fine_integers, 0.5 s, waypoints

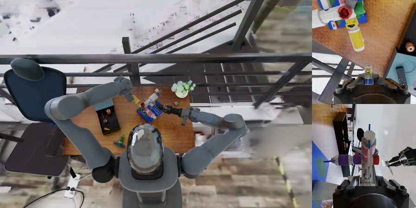R 481 -53 163, 30 95 1, -3 0 100, 36. L 550 170 278, 48 13 -87, -48 87 -14, 17. Camera -157 -35 1370, 48 -1 -88, -2 -100 0
48106,-5290,16290,2838,20418,20444,3557,55033,16967,27781,-7049,25312,-83,1681

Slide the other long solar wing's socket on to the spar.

48103,-5290,16286,2847,20418,20438,3608,57696,8585,29872,-9022,25964,-449,0
